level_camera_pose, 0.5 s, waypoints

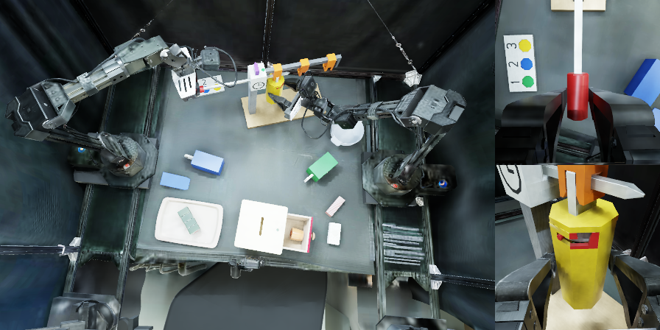R 97 896 525, -83 13 54, 54 -2 84, 52. L -156 818 474, 26 97 6, 21 0 -98, 18. Camera 1054, 0 96 27, 100 0 0
R524724381417513554554498584052 L461704368526597506521500402018

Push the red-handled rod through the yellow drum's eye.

R524724381417513554554498584065 L461704369526596506521500402065
